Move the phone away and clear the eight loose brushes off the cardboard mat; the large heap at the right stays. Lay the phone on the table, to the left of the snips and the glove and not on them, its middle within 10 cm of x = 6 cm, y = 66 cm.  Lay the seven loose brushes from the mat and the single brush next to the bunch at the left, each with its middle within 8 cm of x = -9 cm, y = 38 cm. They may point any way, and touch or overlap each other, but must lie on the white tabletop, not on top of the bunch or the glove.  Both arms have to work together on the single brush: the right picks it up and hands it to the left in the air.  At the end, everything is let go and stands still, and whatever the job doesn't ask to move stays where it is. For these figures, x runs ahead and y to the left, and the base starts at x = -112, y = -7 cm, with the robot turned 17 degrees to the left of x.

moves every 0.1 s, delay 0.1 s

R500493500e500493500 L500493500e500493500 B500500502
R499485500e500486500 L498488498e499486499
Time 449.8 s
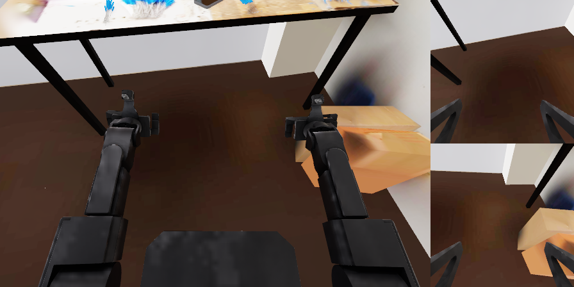C559 R578632351511553584599484497100e582607233 L439629353490552585599514503099e435607235

R499478500e500479500 L498481498e499479498
R499472500e500474500 L498475499e499473499
R499468500e500469500 L498469499e499469500
R499464500e500465500 L499466499e499465500
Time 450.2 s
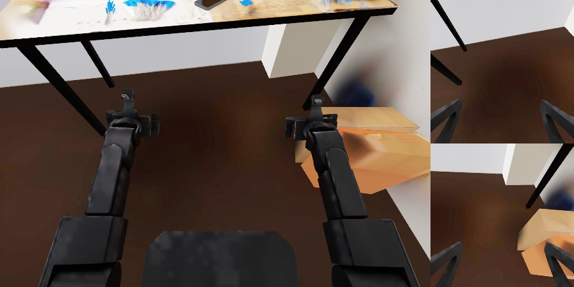C559 R578632351511553584599484497100e582608233 L439629353490552585599514503099e435608235

R499461500e500461500 L499462500e500461500
R499457502e500457500 L499458501e500458500
R500456502e500454500 L498457501e500454499
R501457501e500450499 L498457501e500450499
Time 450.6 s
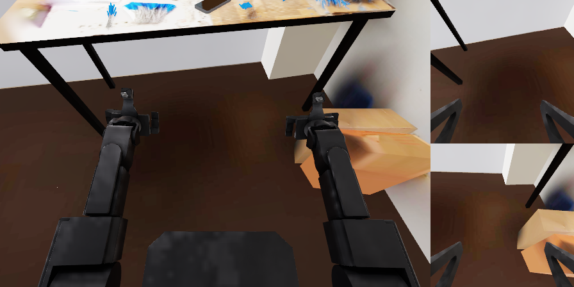C559 R578629350511554583599485497100e582608233 L439627352490553584599513503099e434607235

R500456501e499446499 L499458500e501446498
R499456501e497442499 L499458500e503442498
R499456502e496439499 L499458501e504439497
R499455502e495435499 L498458501e505435497
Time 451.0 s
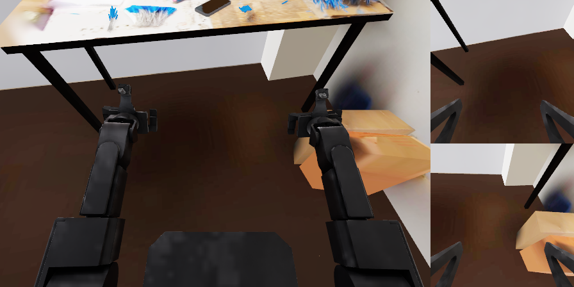C559 R578626350511554583599485497100e583607233 L439623352490554584599514503099e433607235

R500462502e495438498 L499463501e506439497
R499468503e493441498 L499469502e508442497
R499467502e493438498 L499468501e508438497
R499470501e493441498 L499471501e508441497
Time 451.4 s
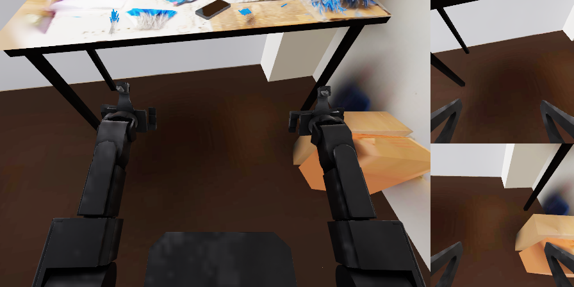C559 R578624350511553584599484497100e584607233 L439622352490553584599514503099e433607235

R499466502e493437498 L499467501e508437497
R499470502e493440498 L499470501e508440497
R499465502e493436498 L499466502e508436497
R499468502e493439498 L499469501e508439497
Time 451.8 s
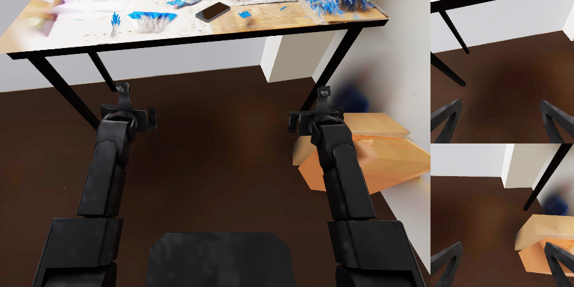C559 R578624350511554583599484497100e584607233 L439622352490554584599514503099e433607235

R499471502e493442498 L499472502e508442497
R499467502e493438498 L499468501e508438497
R499470501e493441498 L499471501e508441497
R499466502e493437498 L499467501e508437497
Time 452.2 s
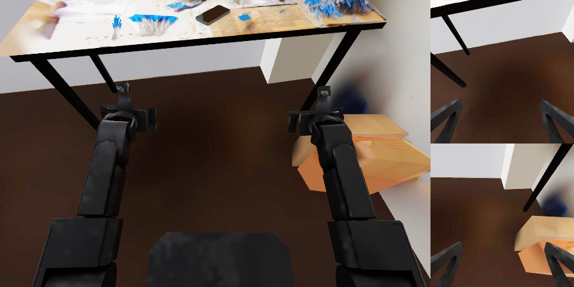C559 R578624350511554584599484497100e584607233 L439622352490553584599514503099e433607235

R500470502e493440498 L499471501e508440497
R500465502e493436498 L499466502e508436497
R500468502e493439498 L499470501e508439497
R500471502e492442498 L499472502e508442497
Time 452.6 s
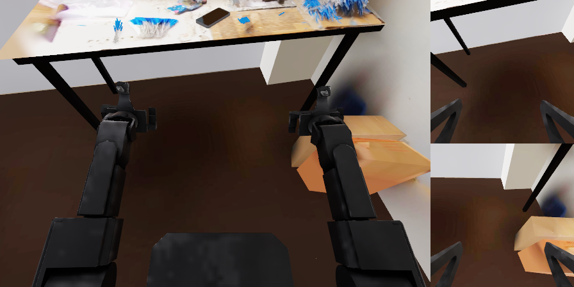C559 R578624350511554584599484497100e584607233 L439622352490553584599514503099e433607235

R500467502e493438498 L499468501e508438497
R500470501e493441498 L499471501e508441497
R500466502e492437498 L499467501e508437497
R500470502e493440498 L499471501e508440497
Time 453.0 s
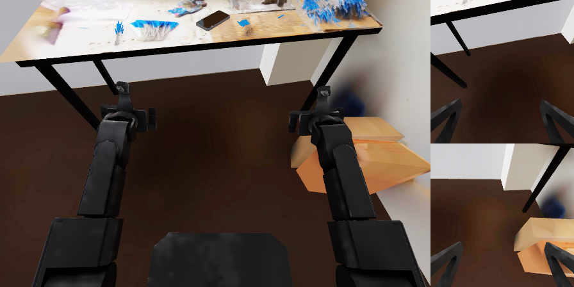C559 R578624350511554584599484497100e584607233 L439622352490553584599514503099e433607235

R500465502e493436498 L499466502e508436497
R500468502e492439498 L499470501e508439497
R499471502e492442498 L499472502e508442497
R500467502e492438498 L498468501e508438497
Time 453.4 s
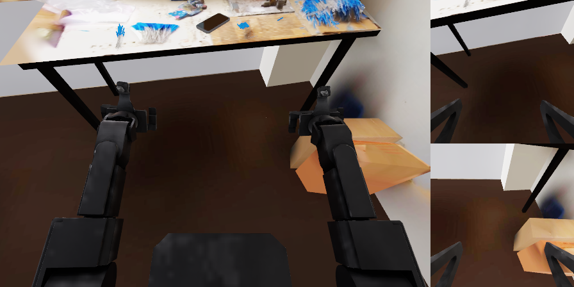C559 R578624350511553584599484497100e584607233 L439622352490553584599514503099e433607235

R500470501e492441498 L498472500e508441497
R500466502e492437498 L498468501e508437497
R500470502e492440498 L498471501e508440497
R500465502e492436498 L498466501e508436497
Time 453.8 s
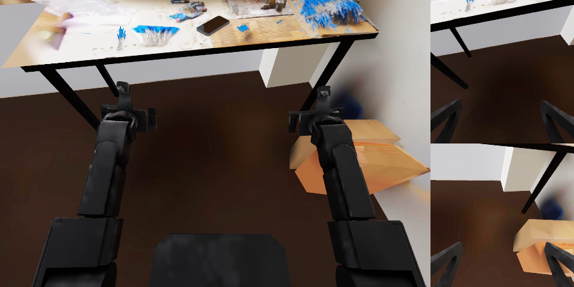C559 R578624350511554584599484497100e584607233 L439622352490553584599514503099e433607235

R500468502e492439498 L498470501e508439497
R500471502e492442498 L498472502e508442497
R500468502e492438498 L498469501e508438497
R500470501e493441498 L498472500e508441497
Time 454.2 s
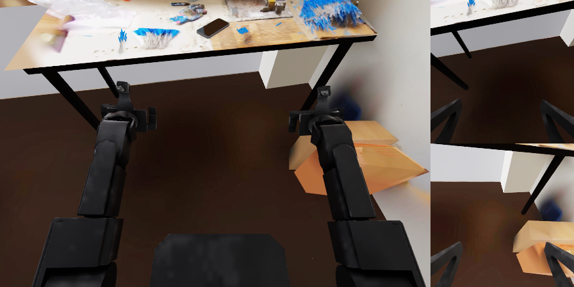C559 R578624350511553584599484497100e584607233 L439622352490553584599514503099e433607235

R500466502e492437498 L498468501e508437497
R500470501e492440498 L498471501e508440497
R500470502e492440498 L498472501e508441497
R500474502e492443498 L498475501e508444497
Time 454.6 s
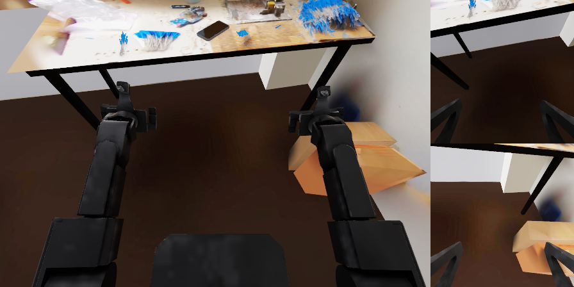C559 R578624350511554584599484497100e584607233 L439622352490553584599514503099e433607235

R500476502e492446498 L498477501e508447497
R500479501e493449498 L498481500e508450497
R500481500e493452498 L498483499e508453497
R500482500e493455498 L499484499e507456497
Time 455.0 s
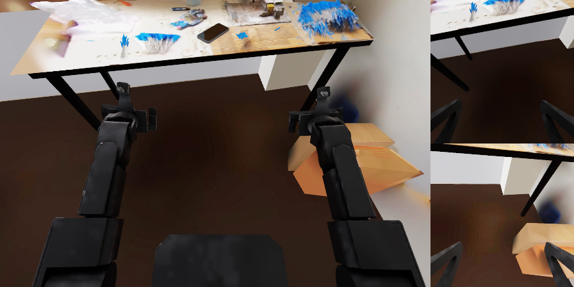C559 R578625351511552585599484497100e584607233 L439623352490552585599514503099e433607235

R499483500e493458498 L499484499e507458498
R498483499e493461499 L499484499e507461498
R498483499e494464498 L500484499e507464498
R499483500e495467499 L500484499e506467499
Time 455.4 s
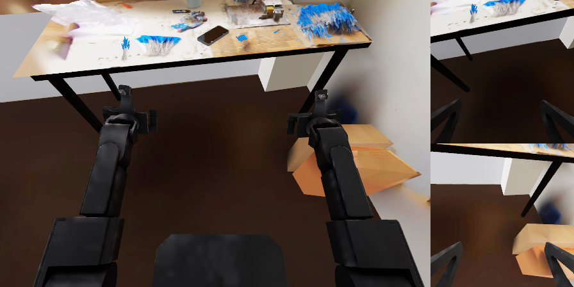C559 R578627351511552585599484497100e583607233 L439625353490551585599514503099e433607235

R500483500e495470499 L500484499e505470499
R499483499e496472499 L499484499e504472499
R500483499e497475499 L499484499e503475499
R500483499e498478499 L500485499e502478499
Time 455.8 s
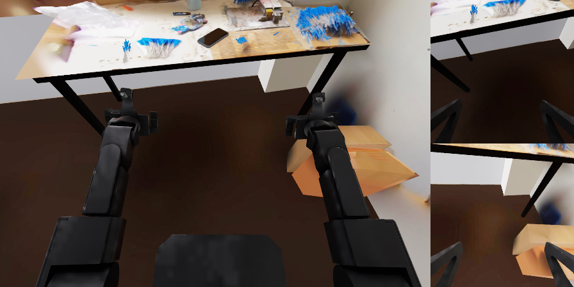C559 R578631351510552585599484497100e582608233 L439628353490552585599514503099e434607235

R500484499e498481499 L500485499e502481499
R500485500e498484500 L501487499e502484500
R499488500e498487500 L501489499e502487499
R499491499e499490500 L501492499e502490500
